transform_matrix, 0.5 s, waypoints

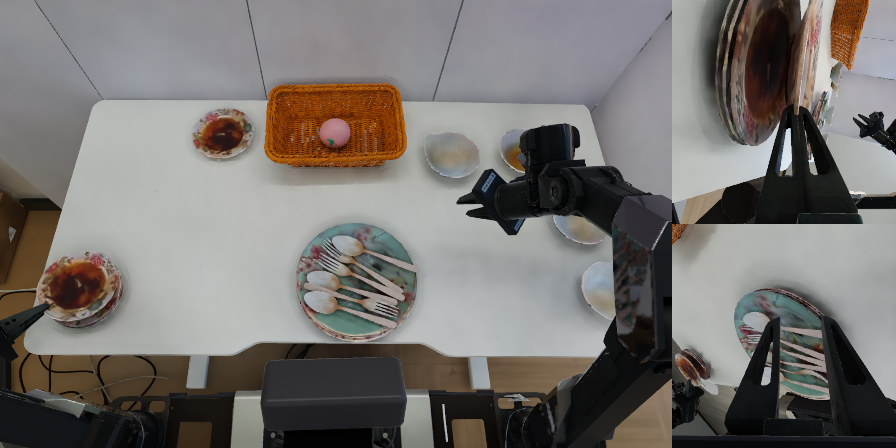R 366 -238 154, 33 46 -83, -48 -68 -56, 27. L 209 521 64, 71 -61 -35, 27 -23 94, 2. Camera 2 -2 856, 43 -1 -90, -1 -100 0
right matrix: 0.816 -0.475 0.328 0.366 -0.578 -0.676 0.457 -0.238 0.005 -0.563 -0.827 0.154; gripper: 0.027
left matrix: 0.653 0.270 0.708 0.209 0.757 -0.227 -0.612 0.521 -0.004 0.936 -0.353 0.064; gripper: 0.002

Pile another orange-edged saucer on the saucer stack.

right matrix: 0.817 -0.475 0.328 0.366 -0.577 -0.676 0.458 -0.238 0.004 -0.564 -0.826 0.154; gripper: 0.028
left matrix: 0.650 0.267 0.711 0.210 0.760 -0.236 -0.606 0.522 0.006 0.934 -0.357 0.050; gripper: 0.000
